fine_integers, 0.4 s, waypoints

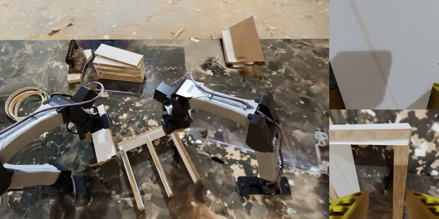R 194 -38 121, -12 13 -98, 39 -91 -17, 39. L 197 269 110, 10 -22 -97, 34 -91 24, 79. Camera -155 -11 859, 52 1 -85, 1 -100 -1
19354,-3781,12055,-29194,-6040,1358,3895,19734,26853,10977,28616,5197,894,7891

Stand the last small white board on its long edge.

19383,-2009,16093,-27376,-6209,1351,4004,17320,21999,13938,27089,5476,1290,6633
